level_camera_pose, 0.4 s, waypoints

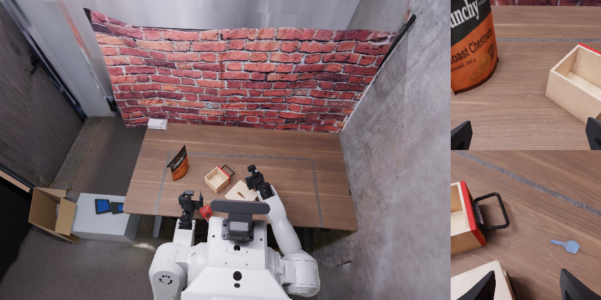R 161 1345 661, -29 64 71, 91 -5 41, 50. L -173 1364 556, 6 41 91, 100 -1 -6, 90. Camera 1555, 1 85 53, 100 -1 0
R540836415471564571591495541050 L457841389506541591600499494090

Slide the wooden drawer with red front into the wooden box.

R520838427466581547578497562052 L457841389506541591600499494089
